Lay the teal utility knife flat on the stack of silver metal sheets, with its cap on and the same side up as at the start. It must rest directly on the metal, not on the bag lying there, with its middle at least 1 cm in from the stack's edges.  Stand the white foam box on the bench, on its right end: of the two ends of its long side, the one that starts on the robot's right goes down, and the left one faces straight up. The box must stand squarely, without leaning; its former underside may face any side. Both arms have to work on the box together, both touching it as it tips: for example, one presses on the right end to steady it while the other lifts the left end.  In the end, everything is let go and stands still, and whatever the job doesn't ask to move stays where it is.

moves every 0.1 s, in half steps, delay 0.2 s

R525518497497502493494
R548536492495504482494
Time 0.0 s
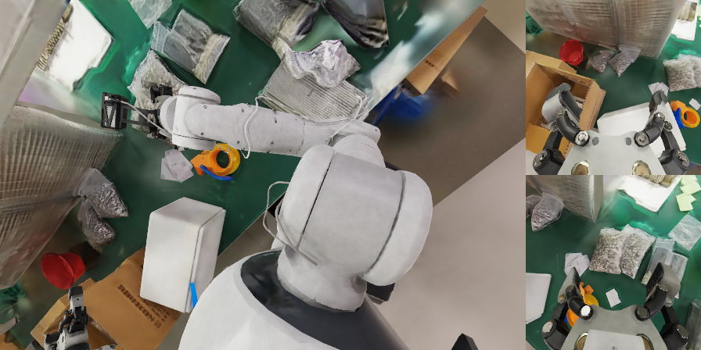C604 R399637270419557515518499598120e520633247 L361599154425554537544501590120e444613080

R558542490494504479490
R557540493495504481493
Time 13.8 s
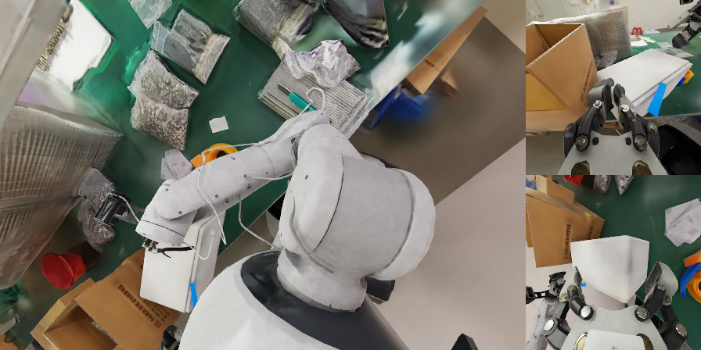C604 R401631194435566462517561578116e499633249 L405629118432506573573506568000e518588070

R493494488 L503504492501500502500
R495494487e499506470 L503504492
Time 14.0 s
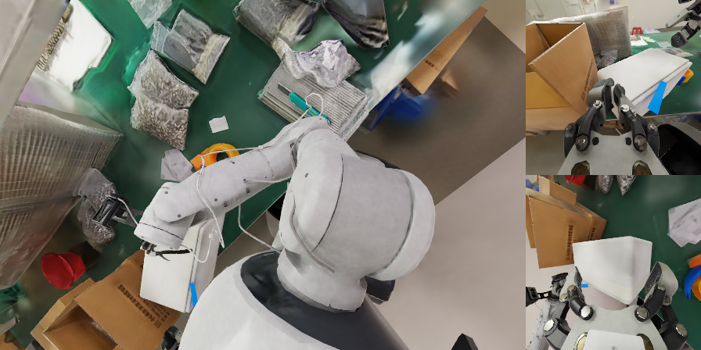C604 R400630193435566462517561577116e499633247 L405629118432506573573507568000e518587070

R493494488501498502500e500506466 L503504492
R496498491 L502502495
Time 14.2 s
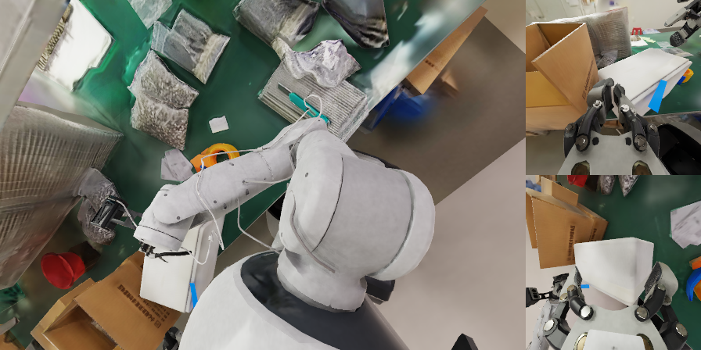C604 R400629193434566463516561578116e498633245 L406630117431505573573507568000e518587070

hold
hold
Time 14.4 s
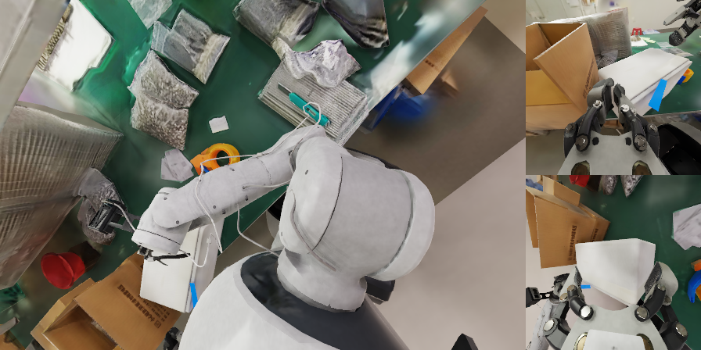C604 R399629191434565462515561578116e498634243 L406630117431505573573507568000e518587070

hold
hold
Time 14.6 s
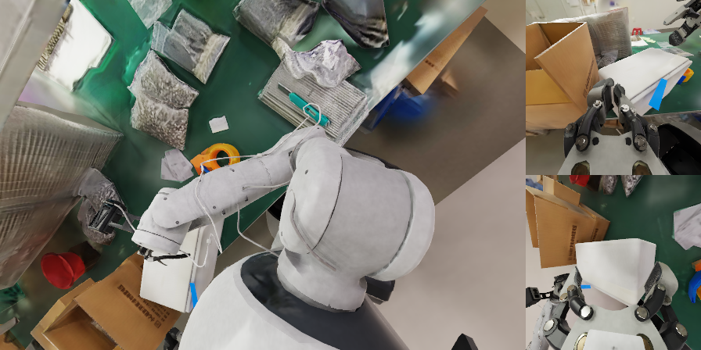C604 R399629191434565462515561578116e498634243 L406630116431505573573507568000e518588070

R496512500502502499500 L497528503
R491524499506504500500 L494556507
R494530496507502497500 L490568508
R495530493507502497500e510504470 L488568509
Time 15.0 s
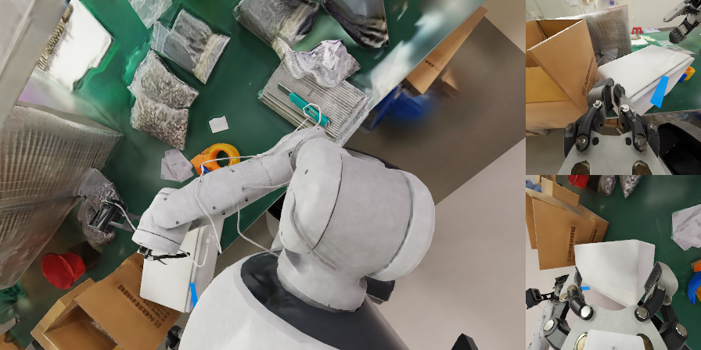C604 R398631192434566464517559579116e498634242 L405635117432505573573507568000e516590070

R493526494e515506460 L488568509501498502500
R498526488501500497500 L488568509
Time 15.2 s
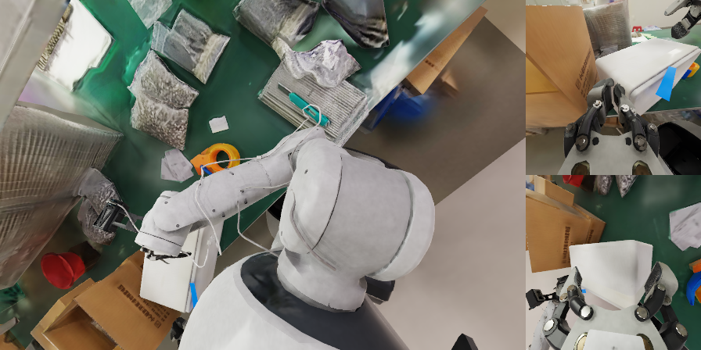C604 R397635191434567467517556581116e500634239 L404644118431505573573508568000e513595071

R495522493 L485562512
R498516490 L482556515
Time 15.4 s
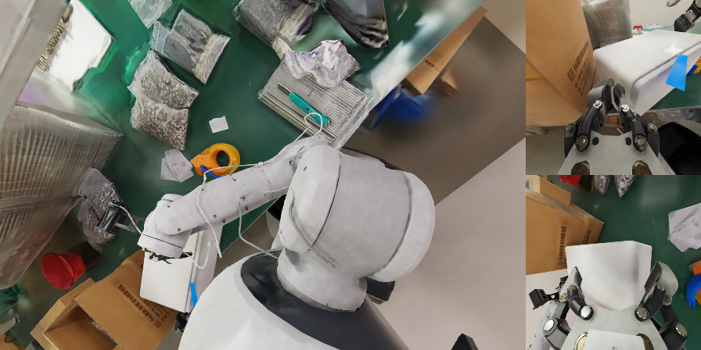C604 R397637191434568468518556581116e500635237 L404650118431505572572508569000e510598071

R499514487e517502466 L482542520
R501514487e517502459 L480532521
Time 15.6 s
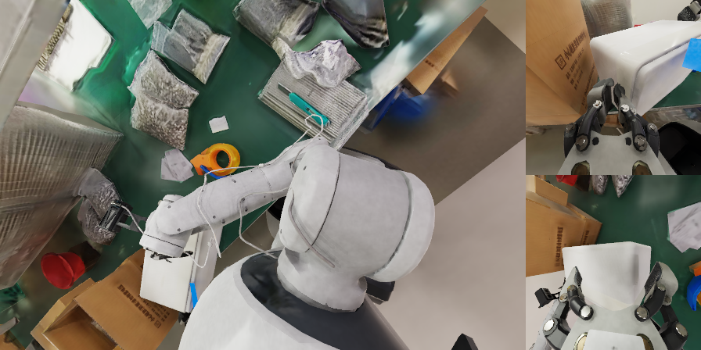C604 R396639190434568468518555581116e501635235 L402657120431505572572508569000e507603073

R501510487 L488514520
R498504488 L499504520
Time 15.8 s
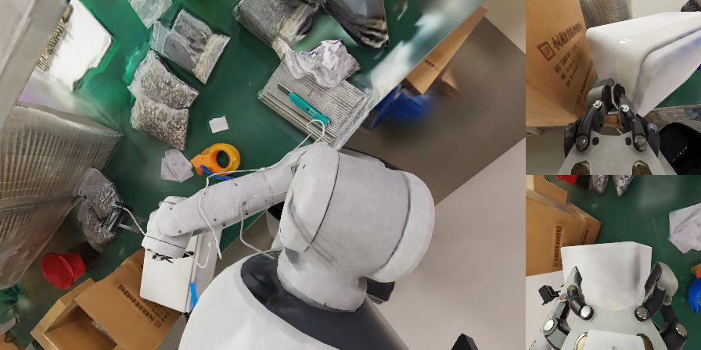C604 R396640189434568468518556581116e502635232 L400659122431505572572508569000e505605073

R496500484 L503500518
R497498480e501498470 L502500516
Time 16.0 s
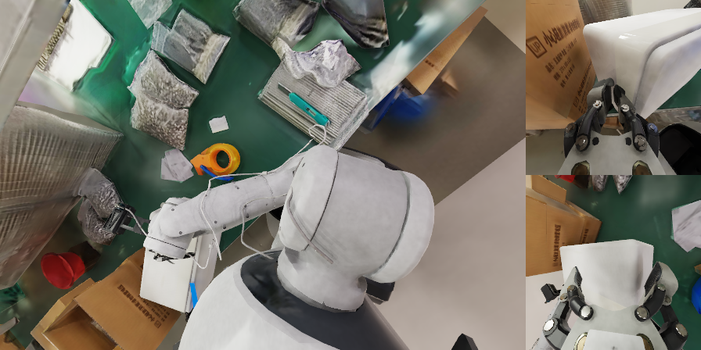C604 R396641188434568468518556581116e502635231 L400660123431505572572508569000e505606074

R501494491496500501500e512500470 L505484518500502500500
R508494499489500500500 L509466524499508498500
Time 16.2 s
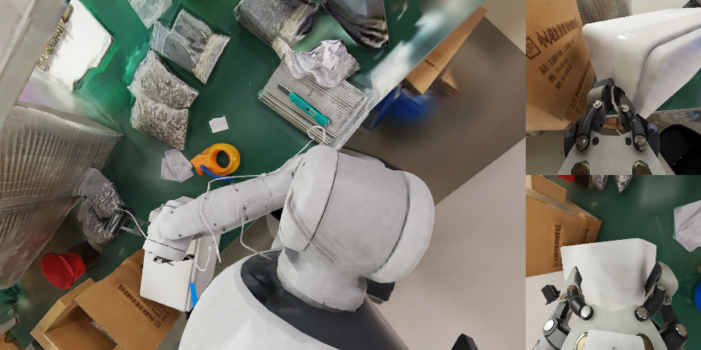C604 R395640187434568469518555582117e503635229 L400660124431505572572508569000e505606074

R514486509485498501500 L513440529500512500500
R518480513484498502500 L514426531501516502500
